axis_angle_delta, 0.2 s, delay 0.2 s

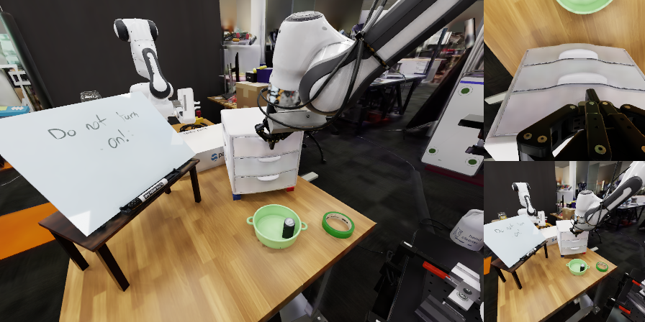R 605 -8 270, 29 -19 -94, 57 82 1, 0. Camera 272 450 532, 62 -60 -50, -70 -71 -2

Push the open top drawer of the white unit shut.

position: 0.0 -0.3 0.1; rotation: -0.59 0.61 0.53 0.9; gripper: 0.0
